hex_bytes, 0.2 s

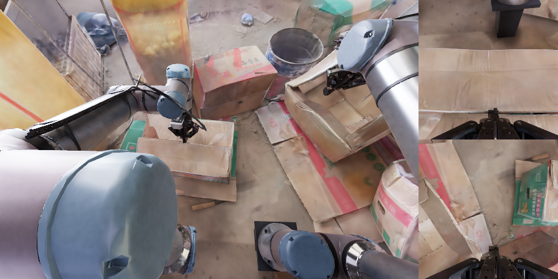R 378 440 378, -14 98 15, -99 -15 6, 0. L -119 688 317, -5 93 -36, -99 0 14, 1. Camera 945, -1 91 42, 100 1 0

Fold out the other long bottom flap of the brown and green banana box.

800800800800800800FFD86C8037A4800800800FF2
